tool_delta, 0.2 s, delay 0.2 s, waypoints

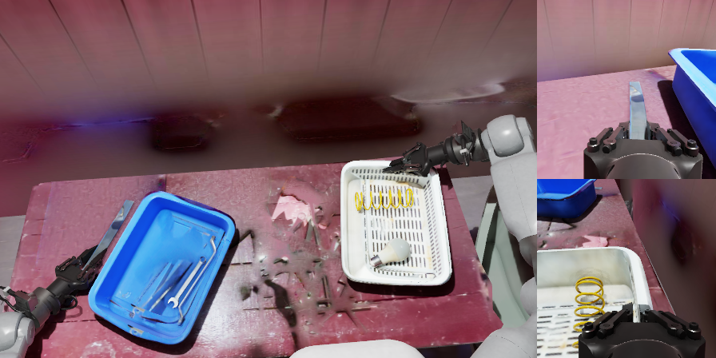R 294 1022 569, -75 65 7, 12 3 99, 9. L -469 1083 370, 39 39 83, 91 -7 -40, 27. Camera 1094, -2 88 47, 100 2 0

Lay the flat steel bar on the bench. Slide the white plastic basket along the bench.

R503503503501499499491 L500498501500500500473
